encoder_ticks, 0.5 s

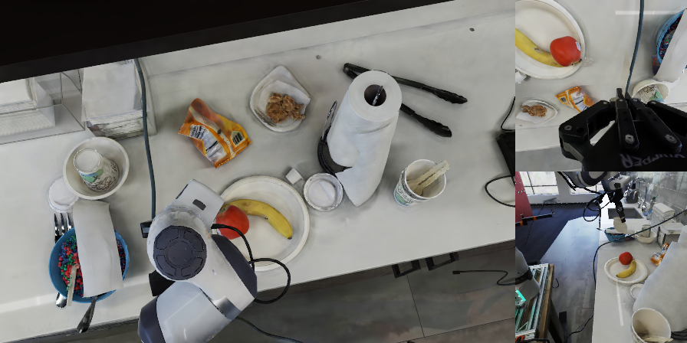R joints 10 -10 1 -133 -7 146 31, 566 108 222, 36 1 -93, 24 97 11, 4. Camera 308 51 1199, 27 -12 -95, -43 -90 0
2164,1940,2064,534,1970,3706,2399,4

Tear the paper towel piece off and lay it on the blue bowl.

2156,2011,2161,419,1999,4093,2782,0
